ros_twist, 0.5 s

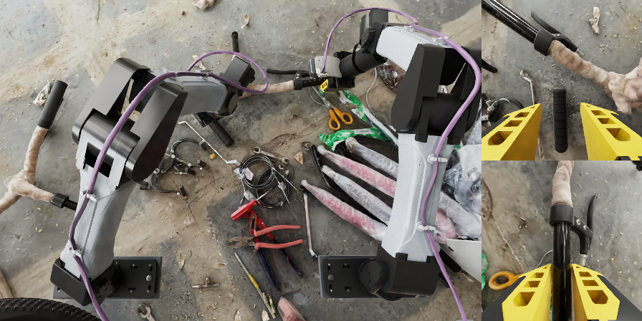R 518 -245 79, 13 44 -89, 98 9 18, 22. L 428 87 87, 36 29 -89, 61 -79 -1, 49. Camera 84 -1 799, 26 0 -97, 0 -100 0

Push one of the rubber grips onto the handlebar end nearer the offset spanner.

right_twist: {linear: {x: 0.000, y: 0.000, z: 0.000}, angular: {x: 0.00, y: 0.00, z: 0.00}}
right_gripper: {position: 0.000}
left_twist: {linear: {x: -0.028, y: -0.012, z: -0.075}, angular: {x: 0.02, y: 0.02, z: 0.00}}
left_gripper: {position: 0.050}
